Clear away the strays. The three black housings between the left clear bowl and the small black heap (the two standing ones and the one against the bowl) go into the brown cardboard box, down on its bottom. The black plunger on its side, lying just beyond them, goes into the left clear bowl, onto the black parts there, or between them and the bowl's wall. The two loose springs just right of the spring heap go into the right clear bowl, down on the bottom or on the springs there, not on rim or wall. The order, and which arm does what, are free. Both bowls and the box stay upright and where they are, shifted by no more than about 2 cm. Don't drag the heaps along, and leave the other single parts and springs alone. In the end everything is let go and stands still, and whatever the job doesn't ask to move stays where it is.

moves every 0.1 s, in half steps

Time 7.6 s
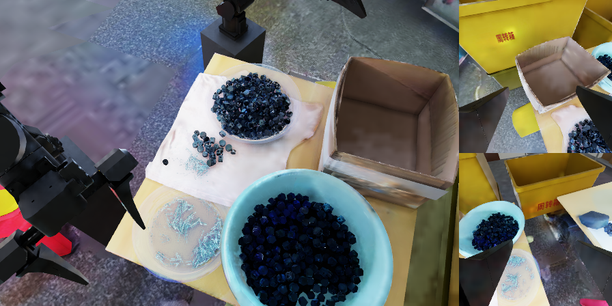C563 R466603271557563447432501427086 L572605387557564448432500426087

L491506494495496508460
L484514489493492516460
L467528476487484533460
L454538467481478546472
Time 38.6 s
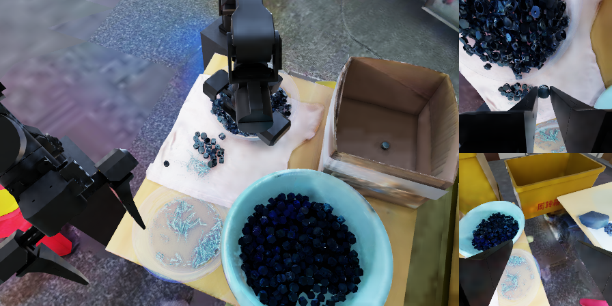C563 R466603271557563447432501427086 L511648347498600501569502428013

L617416488479562480500
L618416490482562474500
L621424492486562469500
L628432495492562467500
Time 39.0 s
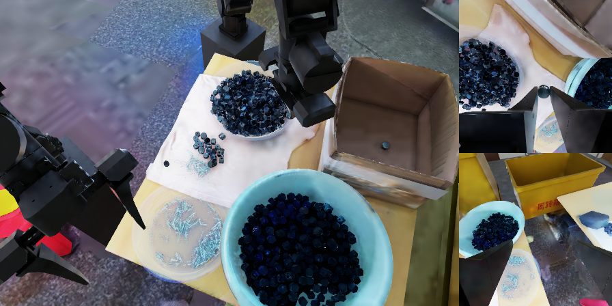C563 R466603271557563447432501427086 L535633345513598487531483406013

L636448504500560465500
L640462511505558462500
L640484519511552463500
L639496521516548465500
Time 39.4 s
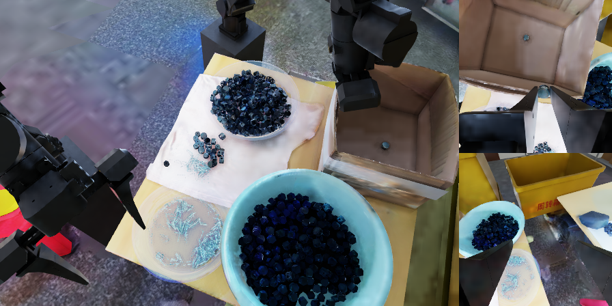C563 R466603271557563447432501427086 L563627348530594482489485402013

L618520518518538473500
L596538512517530482500
L565574503514518496500
L549598501514512503500
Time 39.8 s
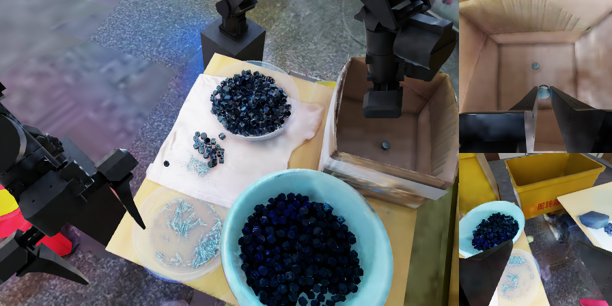C563 R466603271557563447432501427086 L582638350536592486470497405013

L535624495511506510500
L527634491509504515500
L523618491507502515500
L519598493507500512500
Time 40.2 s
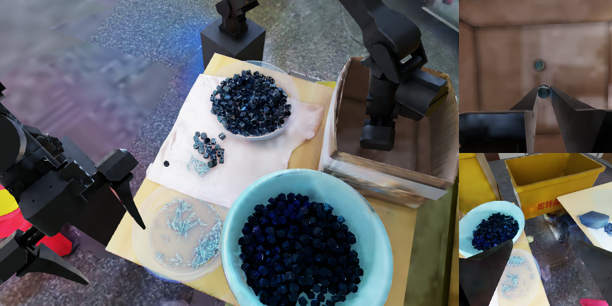C563 R466603271557563447432501427086 L587662349526596491468500405013

L511564496504500507500
L507540496
L503516498499500503523
L502508499501500502523
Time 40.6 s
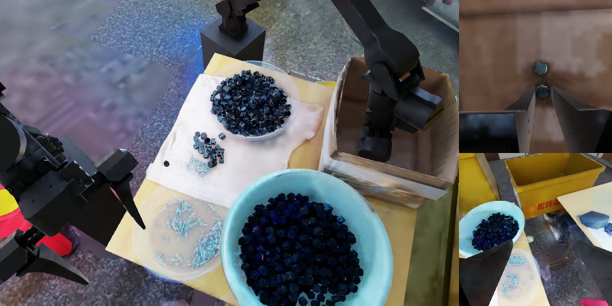C563 R466603271557563447432501427086 L588670349524597492468500405029

L500500500500500500515
hold
hold
hold
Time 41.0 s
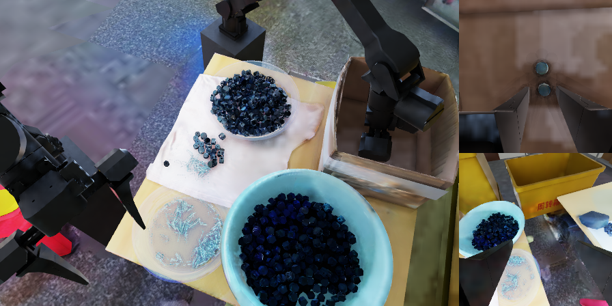C563 R466603271557563447432501427086 L588670349523597492468500405034

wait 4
L498486501
L496468500498500497500
L488432503495500491491
L481406504494500487491
